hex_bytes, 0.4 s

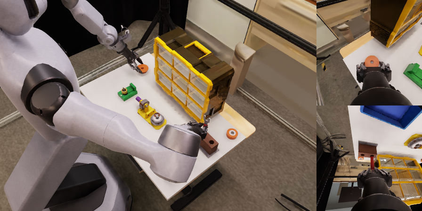R 206 983 676, 51 57 65, -79 0 62, 18. L -99 1112 1181, 57 82 -2, -4 0 -100, 72. Camera 1128, 0 78 63, 100 0 0

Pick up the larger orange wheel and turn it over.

86480A849800800800FFF806802801800800800A6F
